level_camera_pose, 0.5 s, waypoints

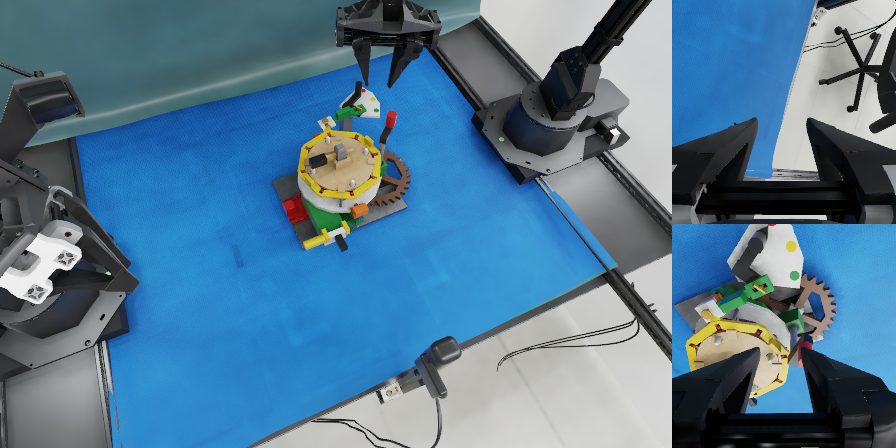R 81 438 501, -3 99 -11, 100 4 4, 32. L -198 348 127, 56 81 -13, 58 -50 -64, 37. Camera 646, 2 89 46, 100 -2 0
R520609375497599489600504504032 L451587282556581487558450436037

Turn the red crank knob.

R524609367500600497595501532035 L451587282556582488558450435038
